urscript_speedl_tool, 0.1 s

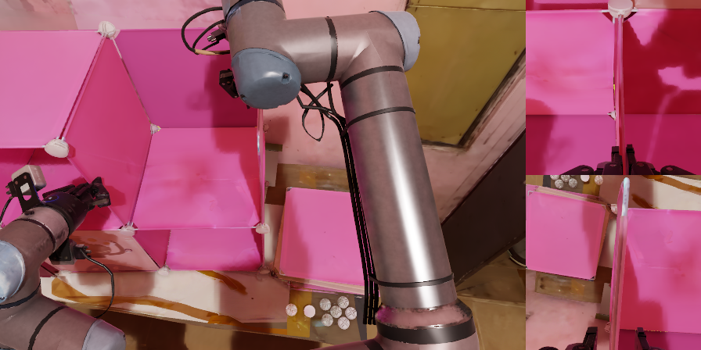R -10 486 493, 3 97 26, -100 3 0, 36. L -365 607 364, -1 57 82, -100 0 -1, 6. Camera 1187, 0 84 54, 100 0 0

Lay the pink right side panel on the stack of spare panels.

speedl(in_tool([0.000, 0.001, 0.010, 0.00, 0.00, 0.00]), a=5) # right
rq_move(151) # right
speedl(in_tool([0.000, 0.000, 0.000, 0.00, 0.00, 0.00]), a=5) # left
rq_move(255) # left
